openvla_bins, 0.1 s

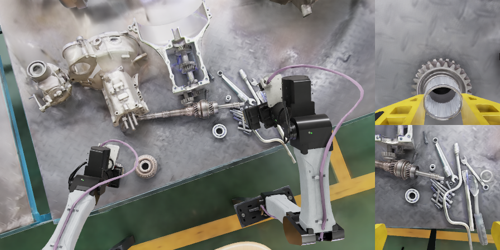R 219 -52 900, -17 -25 95, 93 -35 8, 94. L -261 158 1116, 4 -4 100, 99 15 -3, 31. Camera 1187, 0 -21 -98

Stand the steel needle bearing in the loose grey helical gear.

128 128 128 128 128 128 255 128 128 128 128 128 128 53
